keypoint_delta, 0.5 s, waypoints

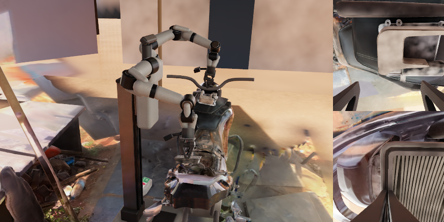R 94 659 1188, -3 93 -37, 18 37 91, 2. L 281 517 1935, -8 98 18, 24 -15 96, 71. Base. Camera 1674, 0 34 94, 100 0 0

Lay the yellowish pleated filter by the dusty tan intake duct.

R488542495500490483498489474 L500500500501499504499501495 B500500500
